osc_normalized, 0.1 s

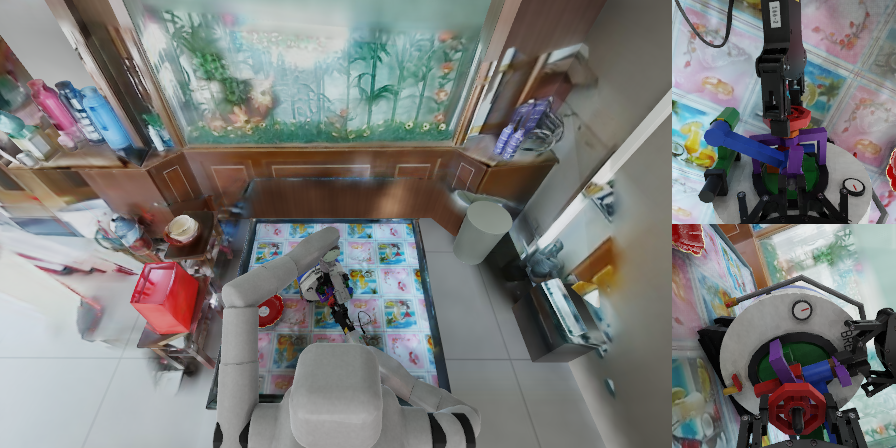R 450 19 112, 88 47 -2, 17 -27 95, 52. L 499 44 174, 0 -2 -100, -44 90 -2, 9. Camera -72 14 1237, 64 0 -77, 2 -100 1

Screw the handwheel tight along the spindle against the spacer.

[0.000, 0.000, 0.000, 0.284, 0.151, -0.008, 0.70, 0.000, 0.000, 0.000, 0.000, 0.000, 0.000, 1.00]
